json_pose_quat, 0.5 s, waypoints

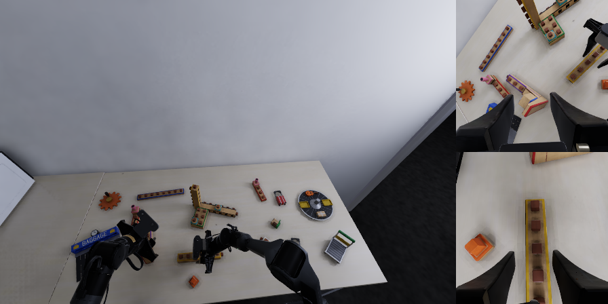R 219 102 48, -5 59 -81, 100 5 -2, 47. L 227 266 271, 53 -7 -85, -60 -74 -31, 47. Camera -40 7 971, 69 -4 -72, -3 -100 2
{"right": {"position": [0.219, 0.102, 0.048], "rotation": [0.231, -0.658, -0.687, -0.206], "gripper": 0.047}, "left": {"position": [0.227, 0.266, 0.271], "rotation": [0.068, -0.893, 0.354, -0.268], "gripper": 0.047}}

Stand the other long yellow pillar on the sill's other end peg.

{"right": {"position": [0.224, 0.123, 0.046], "rotation": [0.235, -0.651, -0.687, -0.220]}, "left": {"position": [0.227, 0.266, 0.272], "rotation": [0.069, -0.892, 0.359, -0.265]}}
